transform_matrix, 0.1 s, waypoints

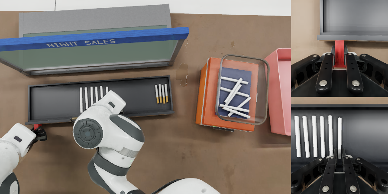R 533 146 38, 27 2 -96, 8 -100 0, 13. L 449 401 44, 34 3 -94, 9 -100 0, 18. Camera 446 18 877, 15 -2 -99, 0 -100 2
right matrix: 0.959 0.076 0.273 0.533 0.072 -0.997 0.023 0.146 0.274 -0.002 -0.962 0.038; gripper: 0.013
left matrix: 0.937 0.085 0.340 0.449 0.081 -0.996 0.026 0.401 0.341 0.003 -0.940 0.044; gripper: 0.018

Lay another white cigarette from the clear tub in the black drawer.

right matrix: 0.948 0.189 0.257 0.534 0.184 -0.982 0.042 0.136 0.260 0.007 -0.966 0.085; gripper: 0.014
left matrix: 0.935 0.075 0.346 0.449 0.070 -0.997 0.027 0.401 0.347 -0.001 -0.938 0.044; gripper: 0.000
